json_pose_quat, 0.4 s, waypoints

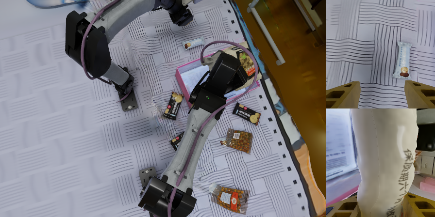R 401 103 212, 77 23 -60, 60 5 80, 33. L 315 402 181, 55 12 -82, 15 -99 -5, 46. Camera 105 -24 804, 4 15 -99, 96 -28 0
{"right": {"position": [0.401, 0.103, 0.212], "rotation": [0.245, 0.575, 0.683, 0.377], "gripper": 0.033}, "left": {"position": [0.315, 0.402, 0.181], "rotation": [0.043, -0.953, -0.063, -0.294], "gripper": 0.046}}

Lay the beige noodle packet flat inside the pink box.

{"right": {"position": [0.398, 0.118, 0.106], "rotation": [0.225, 0.581, 0.756, 0.202], "gripper": 0.027}, "left": {"rotation": [0.044, -0.953, -0.065, -0.293], "gripper": 0.047}}
